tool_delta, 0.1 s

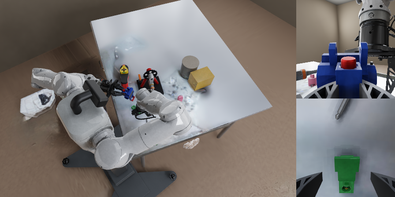R -61 1126 575, -18 96 21, -74 1 -67, 59. L -159 1064 670, 92 -12 -38, -38 4 -92, 25. Camera 1199, 0 86 51, 100 0 0

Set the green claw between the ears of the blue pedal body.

R501501504500500500501 L501498500501500500475
